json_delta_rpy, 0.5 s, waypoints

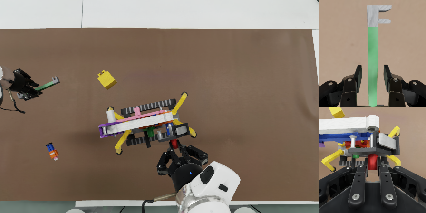R 403 -46 256, 48 17 -86, 21 -97 -7, 20. L 629 554 16, -1 1 -100, 91 42 0, 38. Camera 462 0 748, 11 0 -99, 0 -100 0

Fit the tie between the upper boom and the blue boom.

{"right": {"position": {"x": 0.1, "y": -0.1, "z": 0.0}, "grip": 0.00}, "left": {"position": {"x": 1.0, "y": -3.3, "z": -0.1}, "rotation": {"roll": -0.7, "pitch": -0.2, "yaw": 0.3}, "grip": 0.39}}
